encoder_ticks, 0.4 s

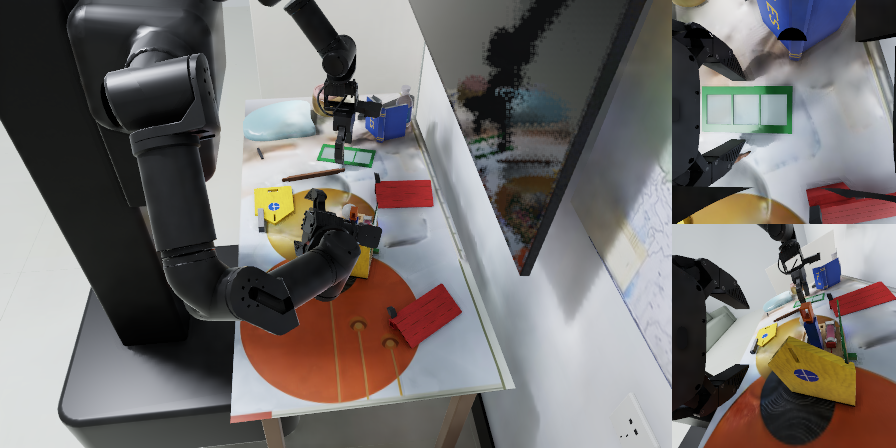R joints -12 -44 49 -99 -138 46 -33, 196 4 138, -23 78 -58, -30 -62 -72, 104. L joints -72 58 -122 -74 93 36 1, 342 426 -5, -1 0 -100, -31 -95 0, 108. Camera 194 -895 1032, 7 70 -71, 100 -9 0
1915,1543,2603,922,482,2566,1678,104,1231,2712,661,1209,3110,2463,2060,108

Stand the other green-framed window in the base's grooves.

1915,1543,2603,922,482,2566,1678,104,1232,2712,661,1209,3108,2462,2062,61
